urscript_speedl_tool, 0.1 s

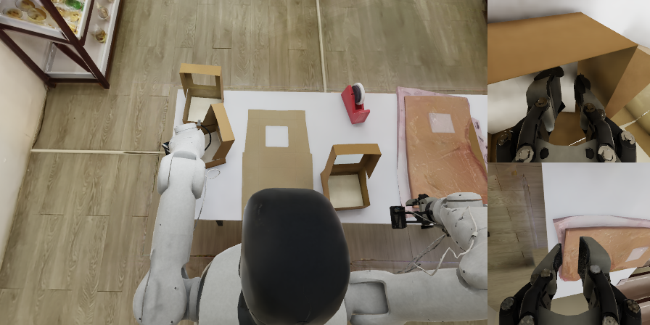R 560 1032 204, -2 97 24, -8 -25 97, 19. L -205 1222 535, -6 92 39, -29 -39 87, 13. Camera 1252, 0 94 33, 100 0 0

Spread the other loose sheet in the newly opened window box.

speedl(in_tool([0.000, 0.000, 0.000, 0.00, 0.00, 0.00]), a=5) # right
rq_move(213) # right
speedl(in_tool([-0.003, -0.002, -0.001, 0.00, 0.00, 0.00]), a=5) # left
rq_move(205) # left
